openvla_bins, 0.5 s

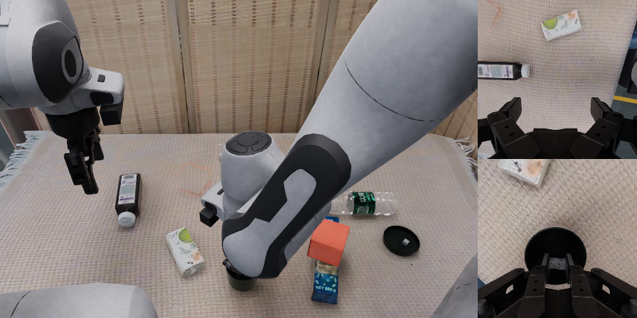R 19 221 738, 1 75 66, 60 -54 60, 19. L -266 25 649, 0 76 66, 18 64 -74, 85. Camera 725, 0 -75 -66

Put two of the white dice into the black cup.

127 129 128 128 128 128 1 128 128 128 128 128 128 254
